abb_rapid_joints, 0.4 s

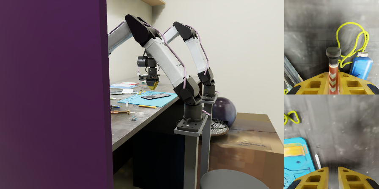R joints -8 115 80 -55 0 -1, 360 -279 20, -1 0 -100, -12 -99 0, 11. L joints -6 130 102 -58 0 -8, 449 186 15, 7 -1 -100, 4 -100 2, 11. Camera -134 961 250, 41 -89 -20, -91 -42 -1
T_ROB_R: MoveAbsJ [-7.6,115.4,79.9,-55.4,0.5,-0.6], vmax, fine, tool0;
T_ROB_R: g_MoveTo 11.2;
T_ROB_L: MoveAbsJ [-5.7,130.1,102.4,-58.2,0.2,-7.8], vmax, fine, tool0;
T_ROB_L: g_MoveTo 10.8;

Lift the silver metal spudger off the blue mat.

T_ROB_R: MoveAbsJ [-7.0,114.3,82.2,-59.1,0.8,22.6], vmax, fine, tool0;
T_ROB_R: g_MoveTo 10.7;
T_ROB_L: MoveAbsJ [-5.8,128.9,104.6,-60.5,-0.6,-7.7], vmax, fine, tool0;
T_ROB_L: g_MoveTo 0.0;
